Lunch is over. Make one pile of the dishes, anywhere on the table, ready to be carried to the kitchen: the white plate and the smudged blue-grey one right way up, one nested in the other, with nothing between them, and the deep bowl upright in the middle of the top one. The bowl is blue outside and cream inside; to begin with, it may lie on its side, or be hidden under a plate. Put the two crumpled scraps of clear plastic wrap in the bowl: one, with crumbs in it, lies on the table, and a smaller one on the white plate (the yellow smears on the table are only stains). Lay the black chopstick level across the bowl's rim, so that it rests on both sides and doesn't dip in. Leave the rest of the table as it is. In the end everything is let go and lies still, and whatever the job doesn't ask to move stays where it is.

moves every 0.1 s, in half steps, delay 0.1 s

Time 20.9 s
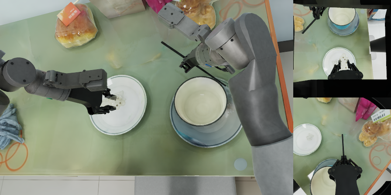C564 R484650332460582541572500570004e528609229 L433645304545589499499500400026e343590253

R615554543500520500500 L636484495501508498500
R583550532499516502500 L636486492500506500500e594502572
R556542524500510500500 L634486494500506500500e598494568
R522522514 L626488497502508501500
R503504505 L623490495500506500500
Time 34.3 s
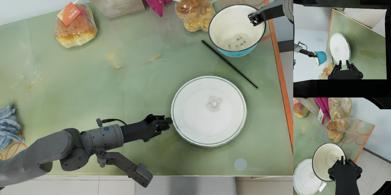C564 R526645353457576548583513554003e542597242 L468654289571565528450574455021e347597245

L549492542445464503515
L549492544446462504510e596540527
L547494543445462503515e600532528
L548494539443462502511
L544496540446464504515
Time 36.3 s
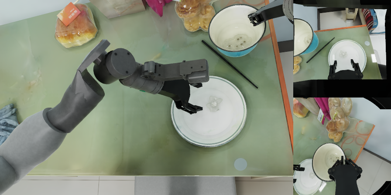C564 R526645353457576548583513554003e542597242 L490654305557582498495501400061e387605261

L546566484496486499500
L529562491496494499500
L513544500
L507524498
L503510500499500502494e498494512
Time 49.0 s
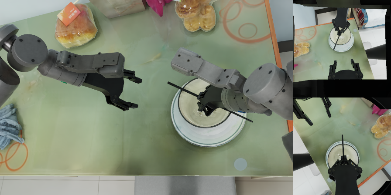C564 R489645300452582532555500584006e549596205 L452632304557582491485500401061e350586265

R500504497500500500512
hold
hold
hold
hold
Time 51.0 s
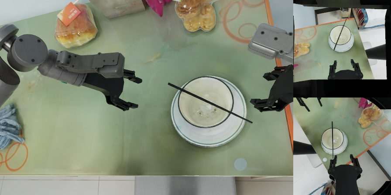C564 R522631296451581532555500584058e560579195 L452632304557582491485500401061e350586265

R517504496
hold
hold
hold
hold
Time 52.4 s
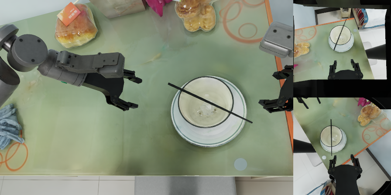C564 R526631295452582531555500584061e562575195 L452632304557582491485500401061e350586265

done
